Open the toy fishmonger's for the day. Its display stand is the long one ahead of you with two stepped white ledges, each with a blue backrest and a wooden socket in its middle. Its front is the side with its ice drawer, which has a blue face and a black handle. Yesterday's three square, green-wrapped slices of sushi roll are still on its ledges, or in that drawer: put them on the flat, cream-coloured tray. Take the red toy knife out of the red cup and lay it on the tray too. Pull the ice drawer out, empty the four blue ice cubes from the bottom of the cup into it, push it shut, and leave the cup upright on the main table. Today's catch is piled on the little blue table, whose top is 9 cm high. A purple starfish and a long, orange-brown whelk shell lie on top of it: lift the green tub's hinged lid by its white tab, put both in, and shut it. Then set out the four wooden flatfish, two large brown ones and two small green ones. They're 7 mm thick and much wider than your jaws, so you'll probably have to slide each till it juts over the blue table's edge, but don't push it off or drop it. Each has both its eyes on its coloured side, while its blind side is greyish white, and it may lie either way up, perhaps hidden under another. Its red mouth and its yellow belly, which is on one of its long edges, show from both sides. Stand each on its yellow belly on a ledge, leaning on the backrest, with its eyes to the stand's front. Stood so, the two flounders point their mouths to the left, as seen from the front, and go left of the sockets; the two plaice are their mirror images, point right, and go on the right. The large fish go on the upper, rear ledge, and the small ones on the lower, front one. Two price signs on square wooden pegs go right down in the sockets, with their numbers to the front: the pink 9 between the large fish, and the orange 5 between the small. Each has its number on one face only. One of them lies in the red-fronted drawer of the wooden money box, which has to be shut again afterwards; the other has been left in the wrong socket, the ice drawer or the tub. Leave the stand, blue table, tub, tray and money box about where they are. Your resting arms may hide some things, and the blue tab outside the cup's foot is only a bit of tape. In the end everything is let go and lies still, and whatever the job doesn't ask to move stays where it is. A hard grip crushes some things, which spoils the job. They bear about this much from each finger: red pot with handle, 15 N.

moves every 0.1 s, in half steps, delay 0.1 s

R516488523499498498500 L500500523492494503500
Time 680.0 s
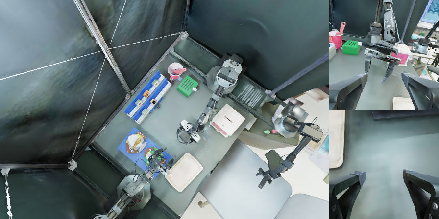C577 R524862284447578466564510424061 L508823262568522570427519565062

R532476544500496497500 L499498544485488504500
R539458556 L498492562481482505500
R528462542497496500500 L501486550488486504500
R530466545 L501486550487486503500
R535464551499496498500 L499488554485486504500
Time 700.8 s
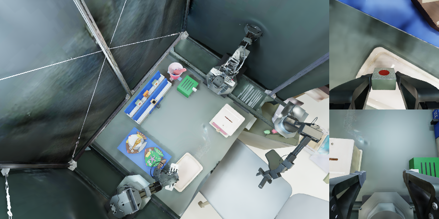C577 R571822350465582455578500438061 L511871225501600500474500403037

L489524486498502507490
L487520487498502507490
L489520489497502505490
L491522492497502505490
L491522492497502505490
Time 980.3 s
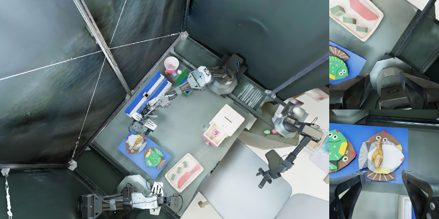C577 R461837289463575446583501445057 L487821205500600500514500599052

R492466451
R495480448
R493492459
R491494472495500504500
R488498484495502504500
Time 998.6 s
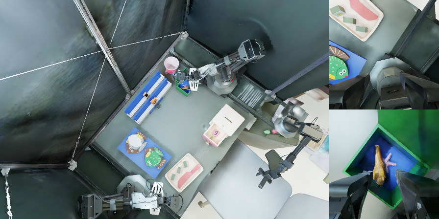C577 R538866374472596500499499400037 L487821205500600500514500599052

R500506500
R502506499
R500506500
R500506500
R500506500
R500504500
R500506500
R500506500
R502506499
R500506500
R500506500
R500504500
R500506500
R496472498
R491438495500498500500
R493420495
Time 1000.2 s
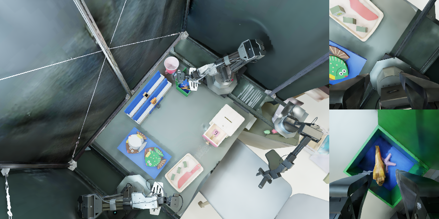C577 R538865374472596500499500400037 L487821205500600500514500599052

R496420495
R494410502499506493500
R492400509496512485500
R484410515493520475500
R480424520492526468500
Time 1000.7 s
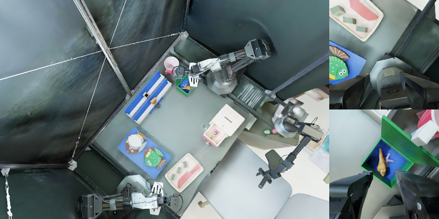C577 R536843374476597499495498400037 L487821205500600500514500599052

R478442520490528465500
R478448520488528466500
R476458519488530466500
R476464519488530466500
R476468519488528466505
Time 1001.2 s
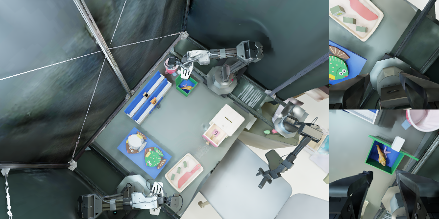C577 R532830378499600494473494404037 L487821205500600500514500599052

R476472519488528466505
R476476519488530466500
R476482519488530466500
R476488519487528467500
R478494520487528467500
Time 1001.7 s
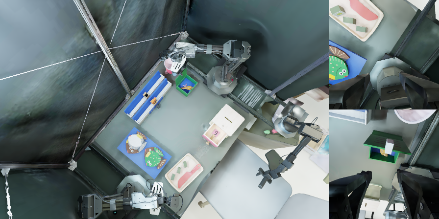C577 R527824382519597484453495412041 L487821205500600500514500599052

R482508516492522473500
R487518513492516481500
R491520507494508487500
R492518506496508488500
R493514508497508490500
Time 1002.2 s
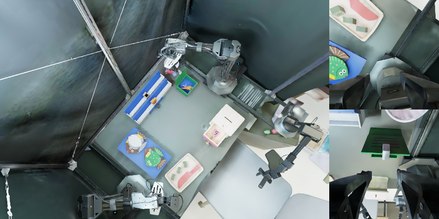C577 R524826385533591474440498420041 L487821205500600500514500599052

R493516508495508491500
R493516508497508492500
R495512507497506492500
R495506504498504494500
R497502502
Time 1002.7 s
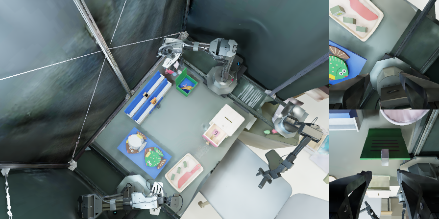C577 R522829386536589471437500423041 L487821205500600500514500599052

hold
hold
hold
hold
hold
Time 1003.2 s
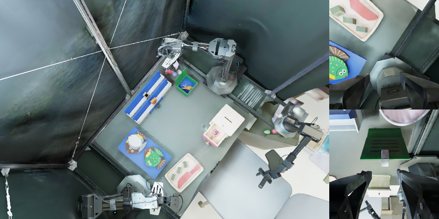C577 R522829386537588470436500423041 L487821205500600500514500599052

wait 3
R503520498
R504534499
R507542499500498497500
R510540500
R510534500
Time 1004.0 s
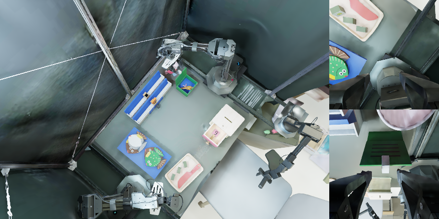C577 R522833386536588470435501424041 L487821205500600500514500599052

R510530500
R509528498
R507524499
R509520498
R506512498
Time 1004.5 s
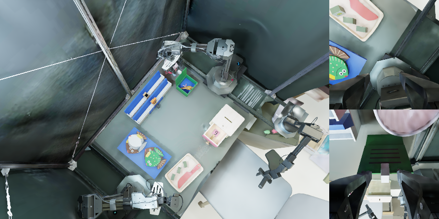C577 R522838387536588470435501424041 L487821205500600500514500599052

R502504499499498498500
hold
hold
R502502499498498501465
R502502499498498501465
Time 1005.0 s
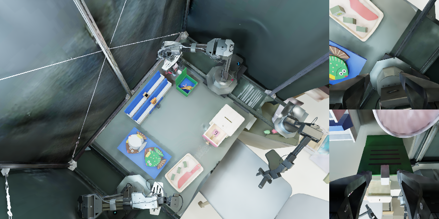C577 R522839387537588470436501424035 L487821205500600500514500599052

R502502499500498500479
R502500499500500500494
R502502499500500500494
R502502499500500500494
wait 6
R514498489509498511490
R525496480520498522490
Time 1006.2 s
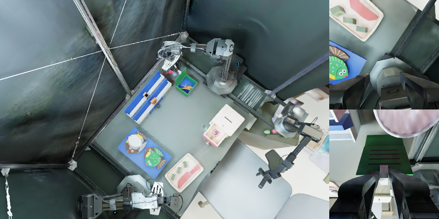C577 R522839386536588470436500423014 L487821205500600500514500599052

R529498475526498530490
R530500474529498531490
R530502474526498530490
R529506475526498530490
R530508474526498530490
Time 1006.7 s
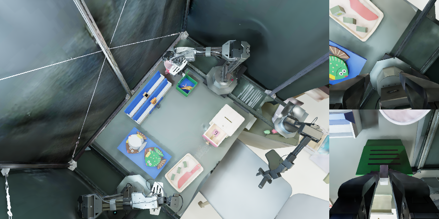C577 R528838382515598488435500424014 L487821205500600500514500599052

R530510474526496530490
R529514472526494530490
R529514472526494530490
R527518473526496530490
R527520473526496530490
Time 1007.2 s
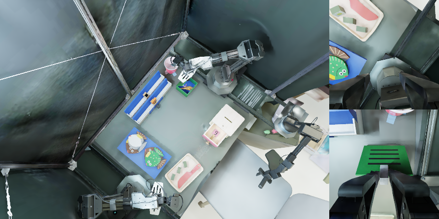C577 R534839377490599508435500424014 L487821205500600500514500599052

R526522475528494529490
R527524476528494529490
R525526477528494529490
R525528480528494529490
R523532484529494528490
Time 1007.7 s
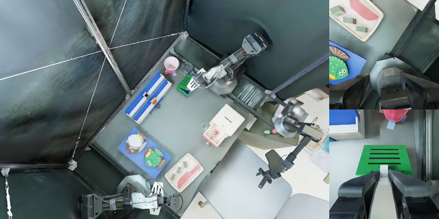C577 R539843372470592525435499424014 L487821205500600500514500599052

R524536486534494527490
R521536488534494530490
R520534490534494530490
R515532493532496531490
R513532497533496532490
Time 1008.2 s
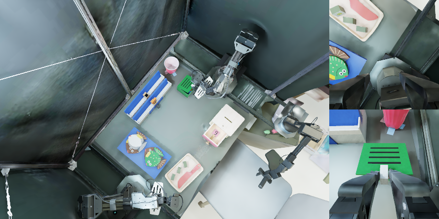C577 R545850367448574543436499423014 L487821205500600500514500599052

R512532499532496531490
R510528500531496529490
R505518503522496518490
R503516508520498515490
R501514507520498515490
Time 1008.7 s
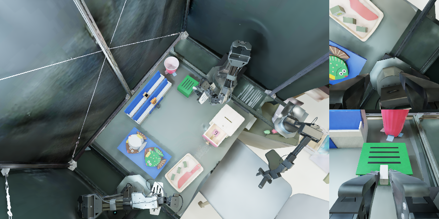C577 R547856366436555553436500423014 L487821205500600500514500599052

R500510510517498512490
R501508507516498513490
R501510504516496513490
R500510503514498514490
R499504498507498509490
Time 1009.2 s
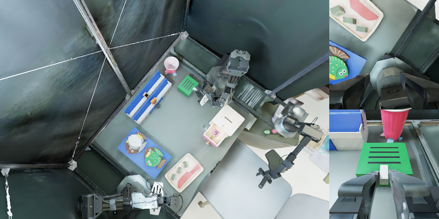C577 R548858366431544557436500423014 L487821205500600500514500599052

R499504496500502503490
R499504496
R499504496
R499504496
R499504496
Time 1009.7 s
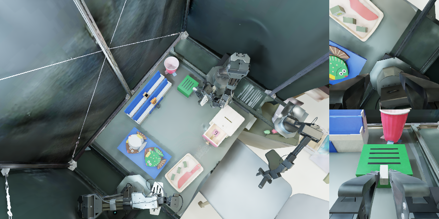C577 R548858366430542558436500423014 L487821205500600500514500599052

R499504496
R499504496
R499504496
R499504496
R499504496498500501514
R499504496498500501507
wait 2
R496496498
R496498498
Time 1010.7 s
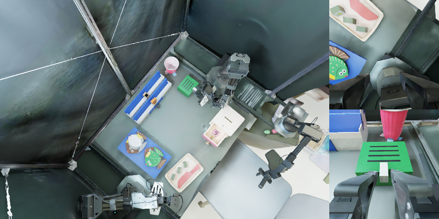C577 R548860365431543558436499423020 L487821205500600500514500599052

R497498500
R498498501501500502515
R497498500501500502515
R497498500501500502509
hold
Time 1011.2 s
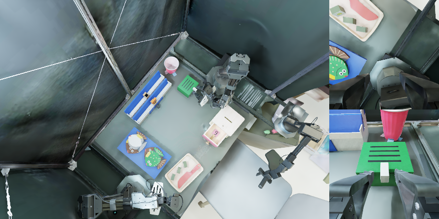C577 R548860365430543558436499423034 L487821205500600500514500599052

hold
hold
hold
R516470485500498500500
R534440468
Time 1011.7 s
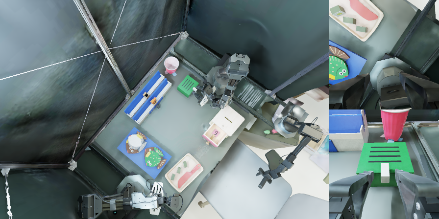C577 R548859365430542558436499423035 L487821205500600500514500599052

R541432452498486491500
R542440447499478483500
R536458446500470477500
R534468443499466473500
R533476438499464470500
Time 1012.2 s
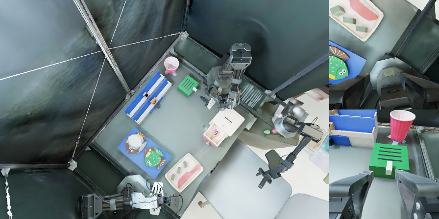C577 R556847355428549549447506415035 L487822205500600500514500599052

R533478436499464470500
R533482436498464471495
R533482436498462471495
R534484437498462471500
R536484436498464471500
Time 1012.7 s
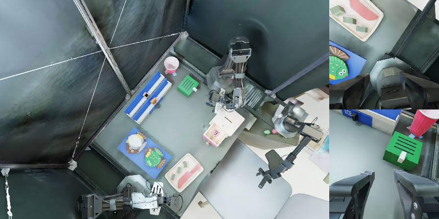C577 R562843343430564531474517405031 L487822205500600500514500599052

R535486434498464471500
R533484436498464471500
R533484436496464470500
R532486437496464470500
R530490435496466470500
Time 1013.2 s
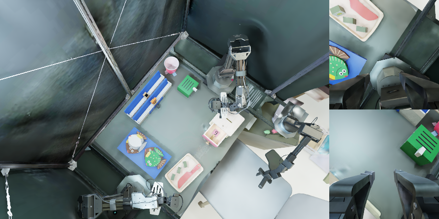C577 R569841331440579514505522403031 L487822205500600500514500599052

R529492436498466471500
R530494435498466471500
R532496437499466470500
R532494434498466471500
R532492434495466471500
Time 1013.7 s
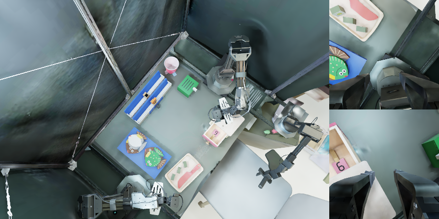C577 R575841320455589504532520407031 L487822205500600500514500599052

R534492433495466471500
R531492432495466471500
R529496434495466471500
R530496438495470474500
R520494451495480481500
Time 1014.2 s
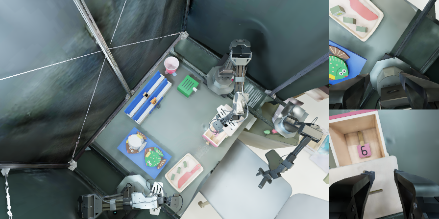C577 R582841308476597496559511420031 L487822205500600500514500599052

R519496457495482484500
R515498460493484485500
R514498463493486488500
R512496467494488489500
R511496469493488491500
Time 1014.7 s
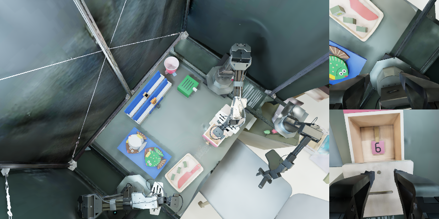C577 R586843301490599494571503430031 L487822205500600500514500599052

R508494471493492491500
R505494483493496495500
R503494495496496498500
R503494498
R503492495
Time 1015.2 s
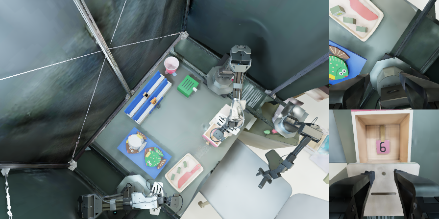C577 R587844299494600494574501432031 L487822205500600500514500599052

R502492496
R503494498
R502492496
R502494496
R502492496
R503492498
R503494498
R502492496
R502492496
R502492496
R503492498
R503492498
R503492495
R503492495
R503492495
R503492495
R502492496
R502492496
R502492496
R503492498
R502492496
R502492496
R503492498
R503492498
R488494471
R471492444
R467490439494500499500
R466502440493500501500
R465516439493498501500
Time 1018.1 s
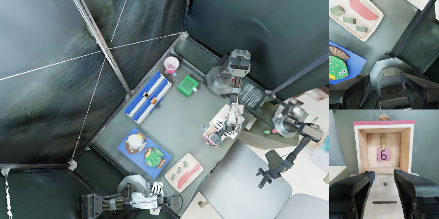C577 R583846293494600495574501433031 L487822205500600500514500599052

R472538451493498501500
R479558470
R491540482494498499500
R495548491
R499558493
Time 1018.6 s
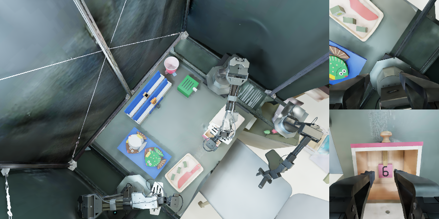C577 R578855287494600495574501432031 L487822205500600500514500599052

R498546494
R498540494
R499538496
R499538496
R499532496
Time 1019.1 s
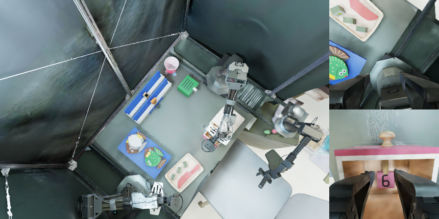C577 R578866287494600495574501433031 L487822205500600500514500599052

R498526494
R498518494
R501514494
R499512496
R498512494
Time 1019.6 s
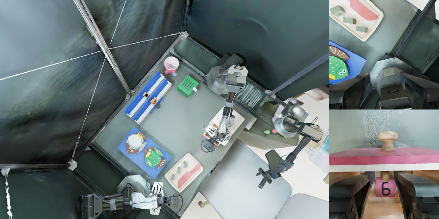C577 R578873286494600495575501433031 L487822205500600500514500599052

R499508496
R500504497
R500502500
hold
hold
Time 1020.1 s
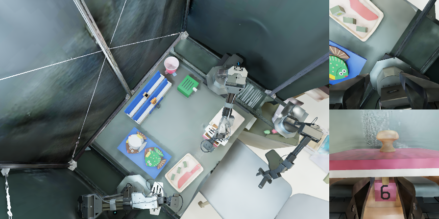C577 R578875287494600494575501433030 L487822205500600500514500599052

hold
hold
hold
R502498499497500500475
R502498499497500500475
R502498499497500500487
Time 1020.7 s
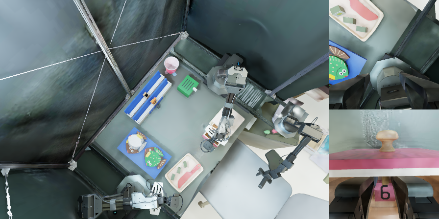C577 R577875287494600494575501433015 L487822205500600500514500599052

R503498500497500500495
R503500500497500500495
R503498500496500498495
hold
R504498499
hold
hold
R502496499
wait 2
R504498499
R504460492494500499490
R502422486492500499490
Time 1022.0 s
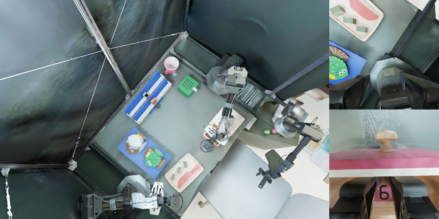C577 R577875287494600494574501433012 L487821205500600500514500599052

R502398486490500500490
R501388479488498501490
R502392480488498501490
R502392483488498501490
R493388491488490501490
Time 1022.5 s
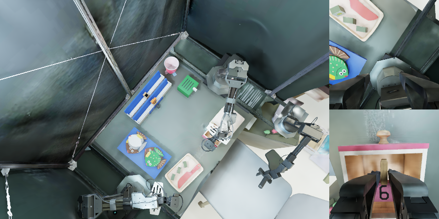C577 R577861287494600496574502432012 L487821205500600500514500599052

R482382496487484500490
R463410511488472501490
R450440524490464500490
R443464525490460500490
R441478526488460501490
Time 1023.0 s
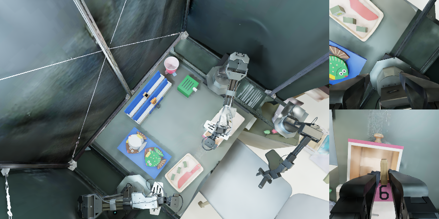C577 R571845291495600493586501449012 L487821205500600500514500599052

R441488526488458501490
R443494525488458501490
R444500526488460501490
R444504526488460501490
R444516526491460502490
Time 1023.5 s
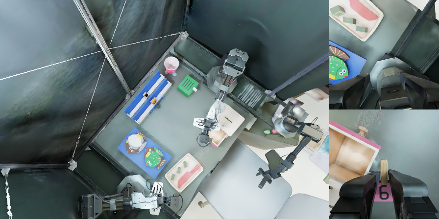C577 R558846298498599488598499480012 L487821205500600500514500599052

R444526526493460501490
R444532526493460501490
R445538528493460498490
R446544525492462499490
R449550525492464499490
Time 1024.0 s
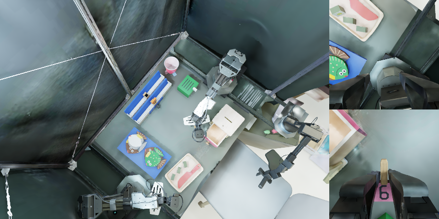C577 R545853305503599486599499515012 L487821205500600500514500599052

R466536514493476501490
R476542511493482501490
R484548505494486499490
R484550505496488501490
R485538504496492501490
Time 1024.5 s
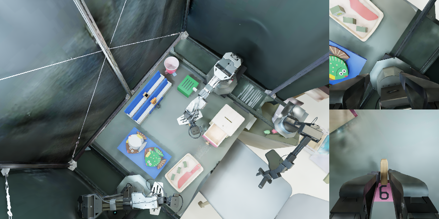C577 R538864310506599485594500533012 L487821205500600500514500599052

R494530499496496501490
R499526496
R502524496
R501518494
R503516495
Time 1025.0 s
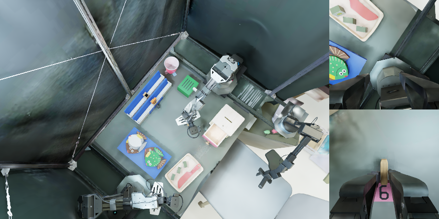C577 R536872310506599485594500535012 L487821205500600500514500599052

R502514496
R502512496
R502506496
R499498493494498502490
R498492494495498504490
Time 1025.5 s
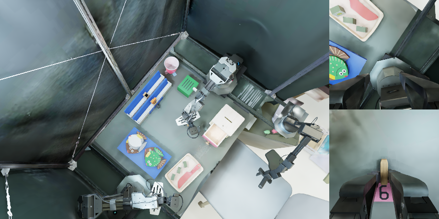C577 R537875310506599485594500535012 L487821205500600500514500599052

R499492493
R498492494
R499492496
R499492496
R499492496
R501492494
R501492494
R501490494
R499492493
R498492494
R499492496
R499492493
R501490494
R501492494
R499492493
R498490494
R499492493
R501492494
R501492494
R501492494
R501492494
R501492494
R501492494
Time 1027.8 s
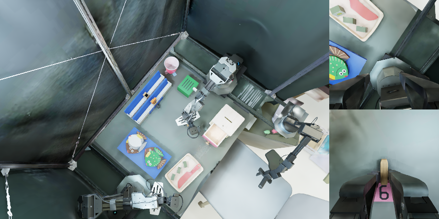C577 R536875310505599484593501536012 L487821205500600500514500599052

R501490494
R499494496
R500496497
R501500494
R501504489
R503506488
